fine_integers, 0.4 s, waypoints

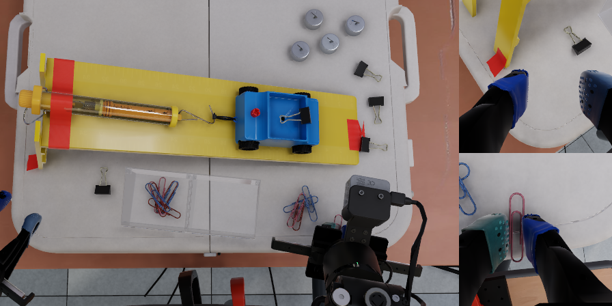R 202 -156 12, 37 -6 -93, -17 -98 -1, 9. L 222 217 94, 61 -41 -68, -56 -83 0, 37. Camera 204 -35 638, 16 3 -99, 1 -100 -2
20165,-15591,1181,30465,-2676,5863,882,22164,21741,9350,25653,-7880,11236,3659

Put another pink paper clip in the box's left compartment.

19682,-15505,1087,30556,-2425,5619,736,22153,21733,9347,25649,-7882,11235,3666
